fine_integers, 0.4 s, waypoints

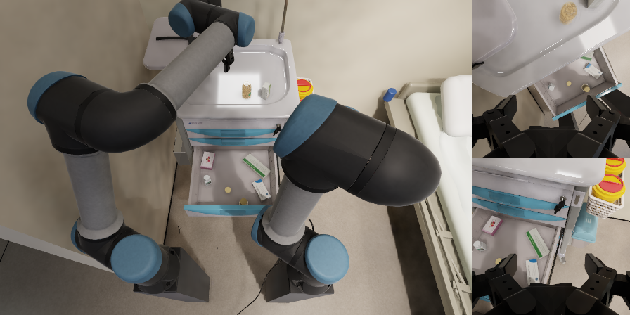R 420 -232 73, 60 16 -79, 26 -97 0, 85. L 656 63 279, 0 0 -100, -50 -86 0, 85. Camera -123 -28 938, 51 2 -86, 0 -100 -2
41982,-23246,7322,-28683,-3728,-9881,8462,65638,6273,27934,30286,-8190,-32,8464

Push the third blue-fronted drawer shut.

40717,-15835,-5028,-29175,-2466,-7697,8498,65649,6253,27964,30281,-8191,-25,8500
